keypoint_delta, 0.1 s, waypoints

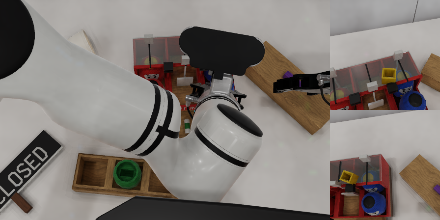R 224 575 261, -26 92 29, 96 26 5, 59. L 90 593 265, 13 83 55, 97 0 -23, 27. Camera 764, 0 93 36, 100 0 0

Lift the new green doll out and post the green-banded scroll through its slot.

R500501499504501501495498500 L482551469463522473480523453
